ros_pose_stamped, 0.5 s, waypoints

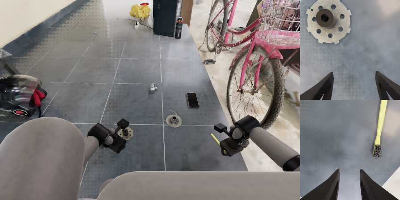R 386 -308 77, 4 2 -100, 40 -92 0, 28. L 428 217 77, 28 -19 -94, -57 -82 -1, 58. Base. Camera 63 60 769, 70 0 -72, 0 -100 0
right_pose: {position: {x: 0.3858, y: -0.3077, z: 0.0773}, orientation: {x: -0.979, y: -0.202, z: -0.020, w: 0.005}}
right_gripper: {position: 0.0282}
left_pose: {position: {x: 0.4278, y: 0.2168, z: 0.0766}, orientation: {x: 0.940, y: -0.296, z: 0.166, w: 0.047}}
left_gripper: {position: 0.0584}
base: {forward: 0.0000, left: 0.0000, turn_left: 0.000}

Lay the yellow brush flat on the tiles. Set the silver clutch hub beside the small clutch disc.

right_pose: {position: {x: 0.3857, y: -0.3076, z: 0.0772}, orientation: {x: -0.979, y: -0.202, z: -0.019, w: 0.005}}
left_pose: {position: {x: 0.4278, y: 0.2168, z: 0.0766}, orientation: {x: 0.940, y: -0.295, z: 0.166, w: 0.046}}
left_gripper: {position: 0.0596}
base: {forward: 0.0252, left: -0.0016, turn_left: 0.000}
